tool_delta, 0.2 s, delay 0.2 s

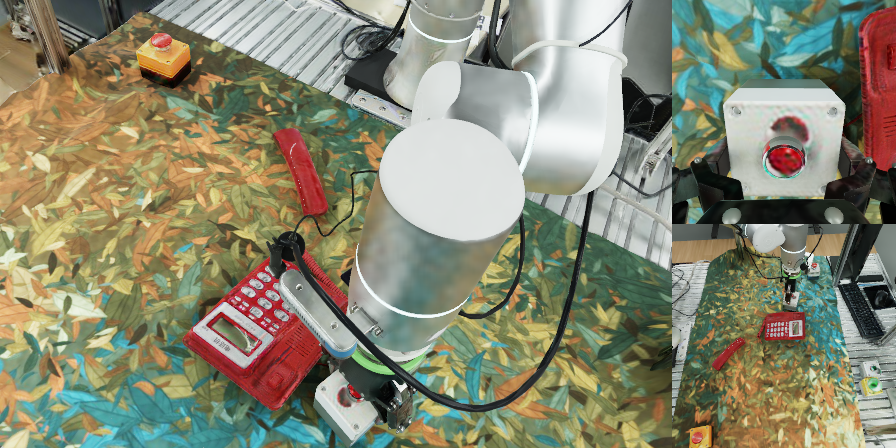R 109 705 247, 0 100 1, -67 -1 74, 77. Camera 777, 9 80 59, 99 -11 0

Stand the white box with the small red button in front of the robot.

R460523419501501467460
